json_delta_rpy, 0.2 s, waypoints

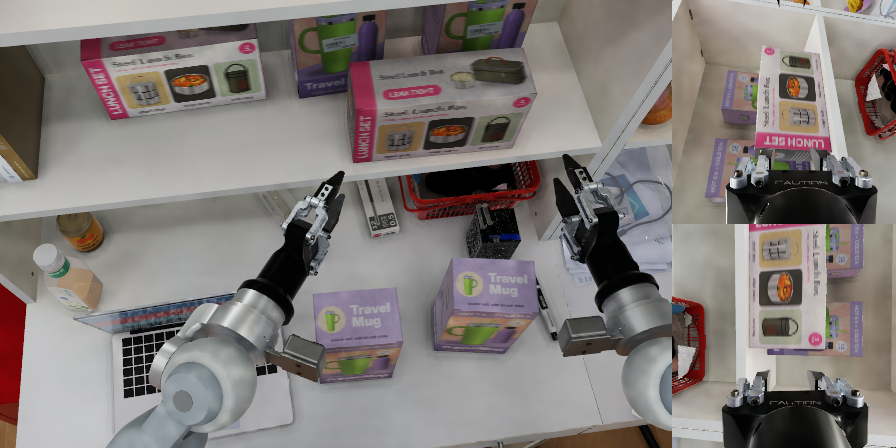R 570 -299 430, 98 8 -18, 18 0 98, 47. L 576 -8 433, 82 -55 -14, -17 0 -99, 46. Camera 169 40 1172, 44 -5 -90, -11 -99 0

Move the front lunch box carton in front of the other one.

{"right": {"position": {"x": 10.5, "y": 3.9, "z": 0.0}, "rotation": {"roll": 0.0, "pitch": -0.1, "yaw": -0.1}, "grip": 0.45}, "left": {"position": {"x": 9.9, "y": -1.1, "z": 0.0}, "rotation": {"roll": 0.2, "pitch": 0.1, "yaw": 0.4}}}
